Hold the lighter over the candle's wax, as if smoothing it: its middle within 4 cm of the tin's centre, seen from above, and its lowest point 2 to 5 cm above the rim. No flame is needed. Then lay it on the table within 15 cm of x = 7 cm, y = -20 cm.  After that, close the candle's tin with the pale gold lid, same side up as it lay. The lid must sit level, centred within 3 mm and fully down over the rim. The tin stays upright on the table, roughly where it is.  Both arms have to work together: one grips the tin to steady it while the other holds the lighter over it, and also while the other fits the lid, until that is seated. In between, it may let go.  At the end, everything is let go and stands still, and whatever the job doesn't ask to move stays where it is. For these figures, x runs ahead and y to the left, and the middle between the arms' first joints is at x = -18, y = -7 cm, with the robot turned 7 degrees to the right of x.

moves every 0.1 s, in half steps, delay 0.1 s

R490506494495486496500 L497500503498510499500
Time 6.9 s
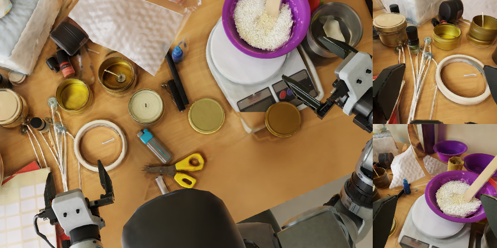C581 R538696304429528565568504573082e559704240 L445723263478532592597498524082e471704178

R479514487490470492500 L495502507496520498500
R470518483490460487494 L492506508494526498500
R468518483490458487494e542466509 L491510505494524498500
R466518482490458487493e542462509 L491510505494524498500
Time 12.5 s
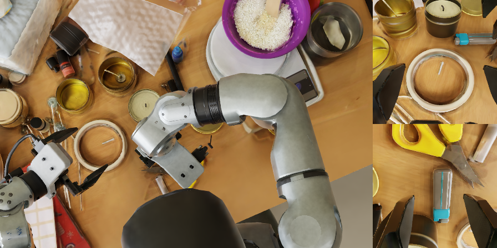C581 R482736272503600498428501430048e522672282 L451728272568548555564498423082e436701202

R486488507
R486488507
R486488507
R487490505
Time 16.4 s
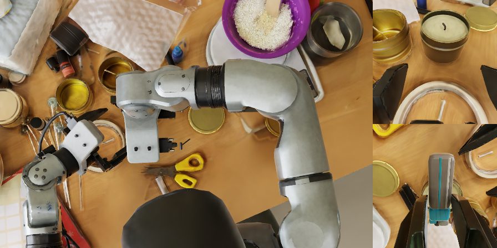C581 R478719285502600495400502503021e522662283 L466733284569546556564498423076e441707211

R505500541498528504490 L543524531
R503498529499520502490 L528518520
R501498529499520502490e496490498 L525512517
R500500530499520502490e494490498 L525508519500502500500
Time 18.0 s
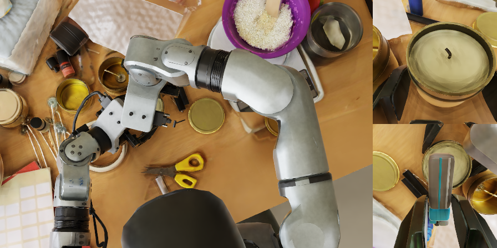C581 R479720296499600493404501527021e521660282 L476739292569546556564497423064e447709220

L504496500502502501491
L504498502502502501491
L502498501502502501491
L498500499
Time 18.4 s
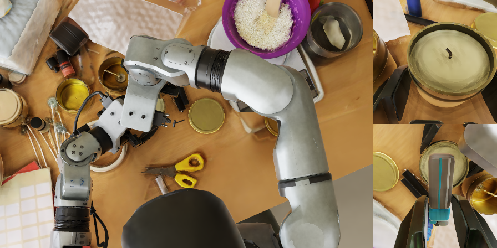C581 R479720296499600493404501527022e521660282 L477739292569546555563498423064e447709220

L496500498
hold
L496502498
L496502498
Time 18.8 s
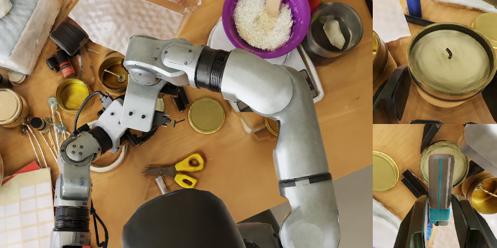C581 R479720296499600493404501527022e521660282 L477739292569546556563498423064e447709220

L496502498
hold
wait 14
R527504483
R551510467503500499490
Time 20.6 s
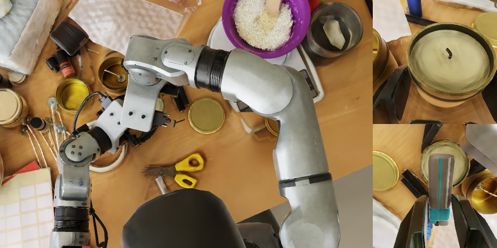C581 R480720295498600493404500527022e524659283 L476739292569546556563499423065e447709220

R559514457
R557522452
R560526455503498499490
R565532453503500497490
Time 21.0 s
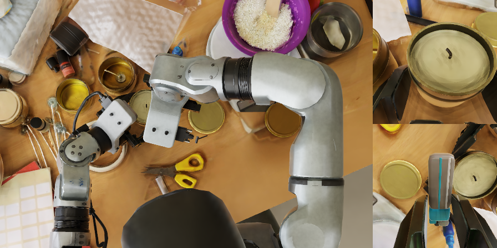C581 R491723288499600494404500528022e532657283 L476739292569546556563499423065e447709220

R547524465
R547526465
R554532464503498499490
R566538456503498499490
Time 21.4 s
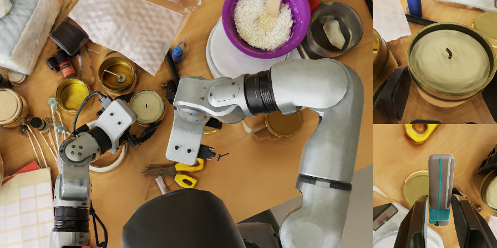C581 R500727282500600496404501528022e539657283 L476739292569546556563499423065e447709220

R544528466e535520495
R544530466503498499490e530524495
R547536465
R555540462504498500490
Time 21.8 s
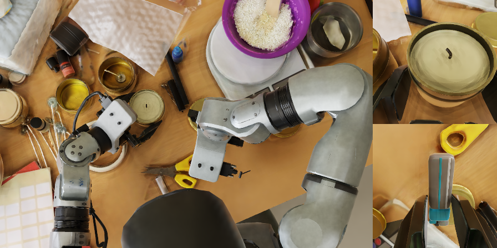C581 R509733276500600497404501528022e545660282 L476739292569546556563499423065e447709220

R552544463
R543546468503500499490
R531540478
R519532484
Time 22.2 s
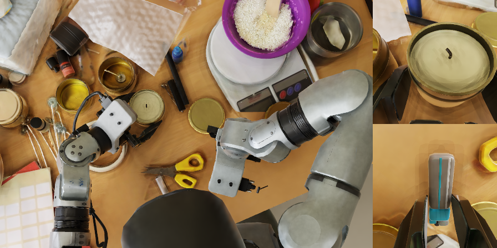C581 R516740272500600499404500529022e549664281 L476739292569546556563499423065e447709220

R511518489
R508510490
R506506490499498497516
R506506490499498497516
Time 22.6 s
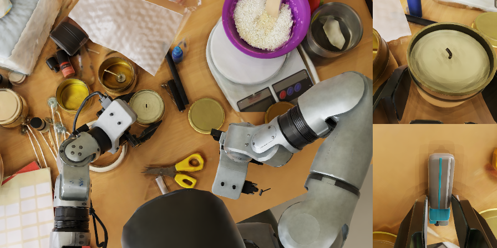C581 R516742272500600500404500528025e548666281 L476739292569546556563499423065e447709220

R506506490499498497511
R507504488
R505502489
R503502493
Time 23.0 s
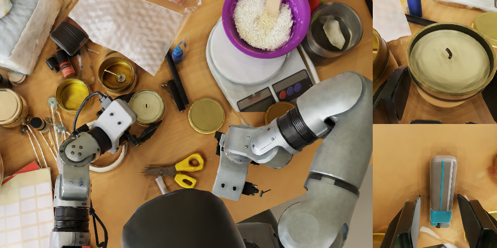C581 R517742271500600500404500528036e549666281 L476739292569546556563499423065e447709220

R496496494486506503500
R488488493473514508500
R481484494465520512507
R475480498465522516507
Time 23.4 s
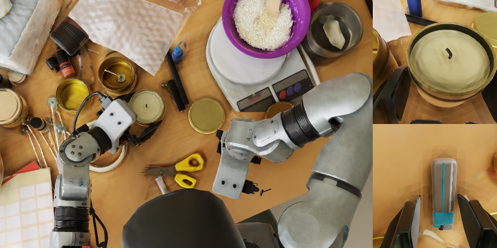C581 R516741270498599488406502534039e551665280 L476739292569546556563499423065e447709220

R473480502467524517508
R472480506467524517505
R469480511469526517507
R469480517471528518506
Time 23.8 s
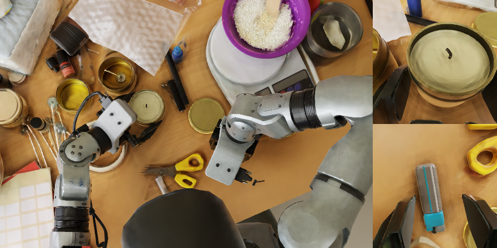C581 R512739270486595471411502546048e553664279 L476739292569546556563499423065e447709220

R469480524473530519508
R469478528475532520506
R467478534479534519509e509518493
R466478536481536520507e509518495
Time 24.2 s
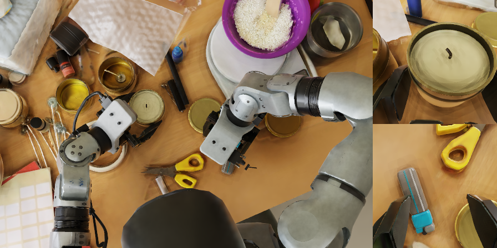C581 R509737273472587460421503562058e554666278 L476739292569546556563499423065e447709220

R464478546488540519510
R462476549491540516507
R473482534496528509500
R479488535500528504508
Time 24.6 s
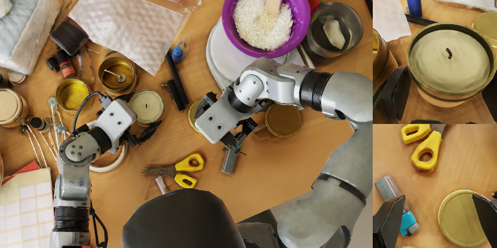C581 R504735279457582461435502576067e555668278 L476739292569546556563499423065e447709220

R483490536501526503508
R482488538501528503500
R487490531504522502500
R491492527504518500507
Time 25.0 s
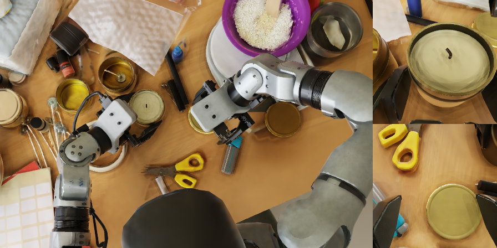C581 R503735283453582468446503584074e555667278 L476739292569546556563499423065e447709220

R495492524505516498507
R497494527505518498500
R497494527505518498500
R499494528505518498500
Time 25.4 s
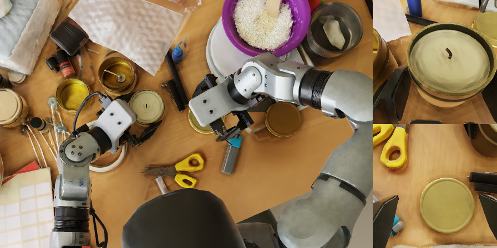C581 R503735286454584473453503588081e555667278 L476739292569546556563499423065e447709220

R497492523504514500500
R495492517504508502500
R495490513504506502500
R493490512
